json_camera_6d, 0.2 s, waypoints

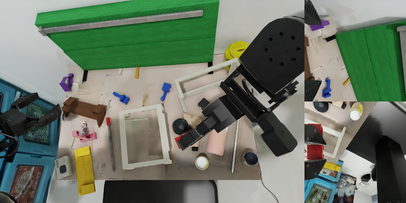R 90 105 545, -44 57 70, -72 24 -65, 31. L -374 -12 788, 48 -55 68, 87 37 -32, 108. Camera 829, -21 -32 -93
{"right": {"position": [0.090, 0.105, 0.545], "rotation": [0.540, 0.788, -0.298, -0.717, 0.244, -0.653], "gripper": 0.031}, "left": {"position": [-0.374, -0.012, 0.788], "rotation": [0.076, -0.748, -0.659, 0.871, 0.371, -0.321], "gripper": 0.108}}

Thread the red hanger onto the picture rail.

{"right": {"position": [0.096, 0.068, 0.529], "rotation": [0.310, 0.903, -0.297, -0.719, 0.019, -0.695], "gripper": 0.000}, "left": {"position": [-0.374, -0.012, 0.788], "rotation": [0.075, -0.748, -0.660, 0.871, 0.371, -0.321], "gripper": 0.108}}
